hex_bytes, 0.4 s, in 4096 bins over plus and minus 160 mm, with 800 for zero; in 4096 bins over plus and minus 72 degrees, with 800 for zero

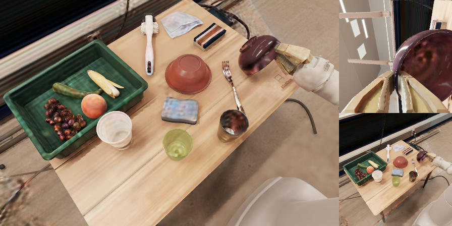R 314 492 463, -81 -17 57, -14 98 10, 12. Camera 618, -1 89 45, 100 1 0

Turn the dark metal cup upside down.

7FF86B6116C07FE80489F
